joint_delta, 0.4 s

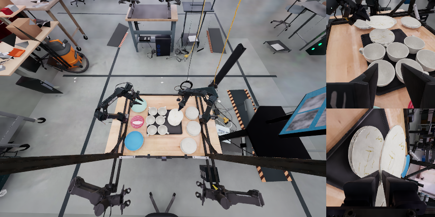R joints -45 108 68 -69 -54 -20, 95 -169 128, -70 45 -55, -45 32 83, 4. L joints 64 70 56 -60 60 71, 130 224 241, -27 -84 -47, -95 30 2, 32. Camera -301 4 1055, 41 0 -91, 0 -100 0

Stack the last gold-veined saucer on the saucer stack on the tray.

R522546443618501538496 L500500500500500500501
